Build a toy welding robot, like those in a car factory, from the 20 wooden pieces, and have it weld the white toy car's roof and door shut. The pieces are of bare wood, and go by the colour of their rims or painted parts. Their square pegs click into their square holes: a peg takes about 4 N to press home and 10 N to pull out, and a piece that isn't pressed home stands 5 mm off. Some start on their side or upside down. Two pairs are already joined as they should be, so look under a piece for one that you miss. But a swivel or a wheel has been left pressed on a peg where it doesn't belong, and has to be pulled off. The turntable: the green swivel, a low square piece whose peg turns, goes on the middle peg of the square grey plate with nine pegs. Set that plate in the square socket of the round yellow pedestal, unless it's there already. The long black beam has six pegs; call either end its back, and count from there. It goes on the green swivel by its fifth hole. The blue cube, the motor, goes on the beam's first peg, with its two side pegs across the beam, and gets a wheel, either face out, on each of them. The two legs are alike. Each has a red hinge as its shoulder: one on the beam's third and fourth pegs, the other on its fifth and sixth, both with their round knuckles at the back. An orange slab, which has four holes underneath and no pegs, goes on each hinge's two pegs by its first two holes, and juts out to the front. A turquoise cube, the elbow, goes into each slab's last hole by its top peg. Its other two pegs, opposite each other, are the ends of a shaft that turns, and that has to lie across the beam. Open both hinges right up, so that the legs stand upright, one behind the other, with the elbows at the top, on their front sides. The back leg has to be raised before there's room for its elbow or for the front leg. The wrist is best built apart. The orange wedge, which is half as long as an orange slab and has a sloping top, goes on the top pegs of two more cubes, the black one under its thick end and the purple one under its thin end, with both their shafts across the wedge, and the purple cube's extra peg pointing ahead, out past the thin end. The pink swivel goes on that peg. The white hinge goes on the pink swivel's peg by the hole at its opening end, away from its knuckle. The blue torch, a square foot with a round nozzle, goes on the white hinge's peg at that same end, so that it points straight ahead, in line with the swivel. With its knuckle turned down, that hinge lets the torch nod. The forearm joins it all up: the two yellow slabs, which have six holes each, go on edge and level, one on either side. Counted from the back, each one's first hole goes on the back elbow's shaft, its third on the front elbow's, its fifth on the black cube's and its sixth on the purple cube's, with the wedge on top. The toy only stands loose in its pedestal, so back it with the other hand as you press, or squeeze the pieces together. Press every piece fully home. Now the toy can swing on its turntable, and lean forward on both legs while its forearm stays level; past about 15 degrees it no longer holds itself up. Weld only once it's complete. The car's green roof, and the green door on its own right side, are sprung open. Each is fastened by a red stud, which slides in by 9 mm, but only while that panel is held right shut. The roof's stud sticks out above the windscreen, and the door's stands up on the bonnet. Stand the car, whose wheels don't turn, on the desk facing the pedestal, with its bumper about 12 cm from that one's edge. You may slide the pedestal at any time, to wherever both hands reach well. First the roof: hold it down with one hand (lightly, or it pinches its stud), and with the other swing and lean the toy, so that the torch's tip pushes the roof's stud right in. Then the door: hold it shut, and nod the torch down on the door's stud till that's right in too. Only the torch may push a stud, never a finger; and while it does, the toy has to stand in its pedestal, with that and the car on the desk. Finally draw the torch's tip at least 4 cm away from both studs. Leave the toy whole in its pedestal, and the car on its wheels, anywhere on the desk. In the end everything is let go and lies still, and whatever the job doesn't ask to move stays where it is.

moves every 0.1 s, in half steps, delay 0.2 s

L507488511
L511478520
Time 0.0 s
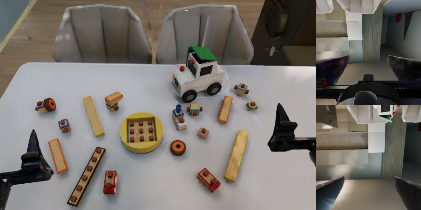C549 R566586328499508600400498499084 L433588314487505599401500487085

L505470539499502506500
L499466552496506512500
L492482561493512519500
L487498567491516523500
